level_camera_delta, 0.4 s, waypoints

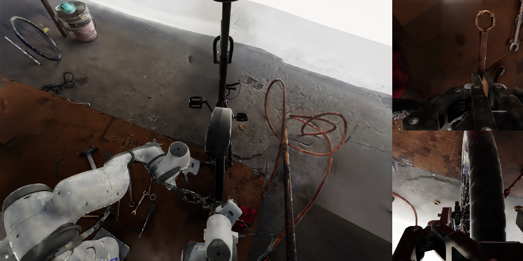R 110 905 172, 13 79 60, -99 9 11, 86. L -76 997 303, -3 100 1, -50 -2 87, 9. Camera 1227, 0 86 51, 100 0 0

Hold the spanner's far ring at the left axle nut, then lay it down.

R498496496500499500503 L473564482499501498491
